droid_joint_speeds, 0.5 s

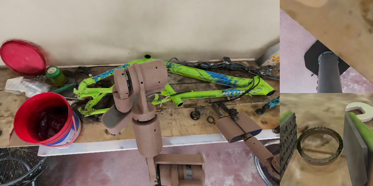R joints -63 92 18 -83 -38 64 74, 523 -26 37, 90 19 -38, 20 -98 0, 33. L joints -129 -106 85 -103 25 138 -29, 431 420 132, 2 1 -100, 67 -74 0, 81. Camera 257 399 734, 45 -6 -89, -7 -100 3

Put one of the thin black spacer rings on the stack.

[-0.04, -0.04, -0.04, -0.24, 0.01, 0.18, -0.09, 0.69, 0.00, 0.00, 0.00, 0.00, 0.00, 0.00, 0.00, 0.01]
